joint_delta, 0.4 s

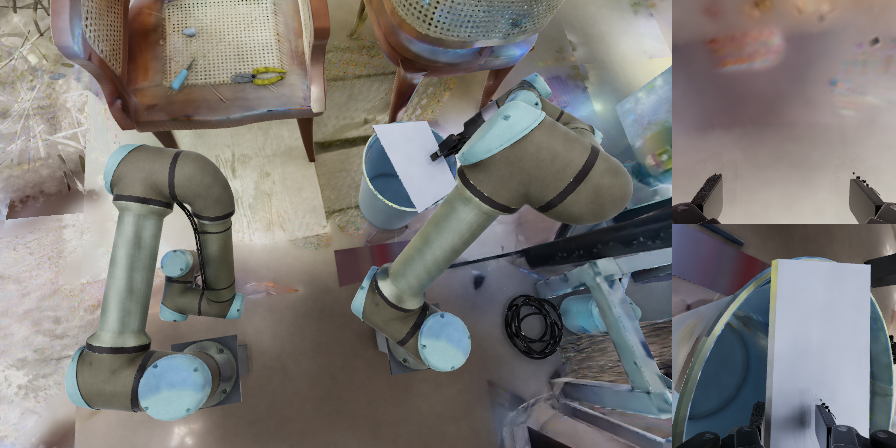R joints 46 -55 92 -92 -71 -65, 504 -446 364, -18 63 -75, -20 73 66, 38. L joints 75 -10 138 -230 -93 16, 336 306 45, 16 -9 -98, 50 86 0, 88. Camera 72 -2 1332, 26 -11 -96, -15 -99 7

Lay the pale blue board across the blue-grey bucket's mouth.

R499504498490496502501
